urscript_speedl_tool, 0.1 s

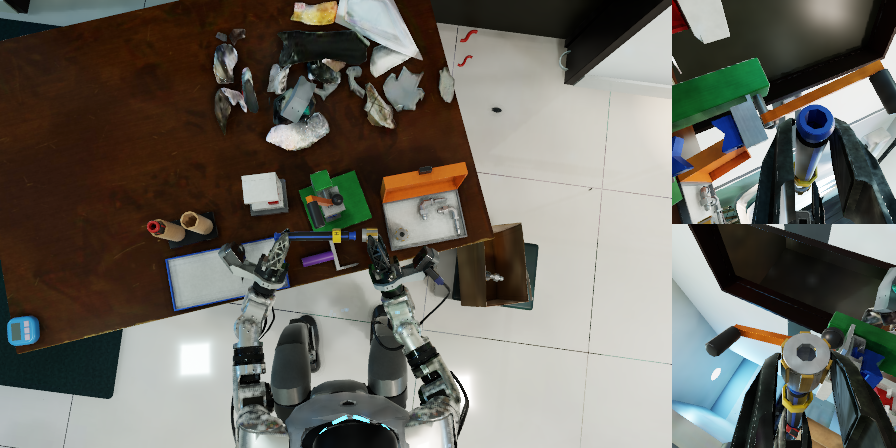R 71 1019 80, -36 -41 83, 3 89 46, 28. L -98 1024 83, 38 -42 82, -5 -90 -43, 18. Camera 1189, 0 99 10, 100 0 0

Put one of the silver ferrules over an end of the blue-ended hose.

speedl(in_tool([-0.015, -0.005, 0.008, 0.00, -0.03, -0.02]), a=5) # right
rq_move(187) # right
speedl(in_tool([0.000, 0.000, 0.000, 0.00, 0.00, 0.00]), a=5) # left
rq_move(255) # left
